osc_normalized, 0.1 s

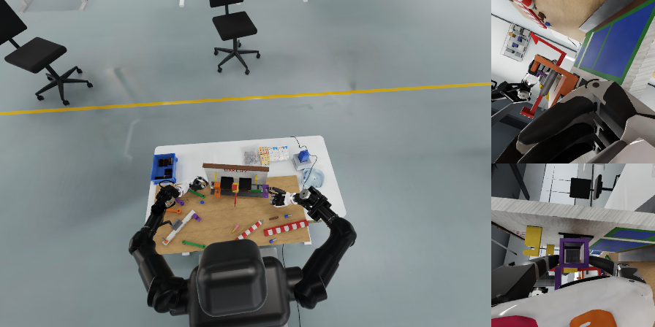R 471 -150 191, 56 83 1, 9 -4 -100, 29, tips -25 119 189, -26 169 196, -32 130 140, -50 131 137, -69 135 136. L 507 171 187, 1 -97 -23, 91 10 -39, 0, tips 24 135 185, 25 160 190, 33 132 138, 50 134 137, 68 137 134. Camera 8 -25 1314, 49 -1 -87, -2 -100 0

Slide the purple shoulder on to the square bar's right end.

[0.002, 0.002, 0.003, 0.000, 0.000, 0.000, 1.00, 0.000, 0.000, 0.000, 0.000, 0.000, 0.000, 0.000, 0.000, 0.000, 0.000, 0.000, 0.000, 0.000, 0.000, 0.000, 0.001, -0.007, 0.000, 0.000, 0.000, 0.000, 1.00, 0.000, 0.000, 0.000, 0.000, 0.000, 0.000, 0.000, 0.000, 0.000, 0.000, 0.000, 0.000, 0.000, 0.000, 0.000]
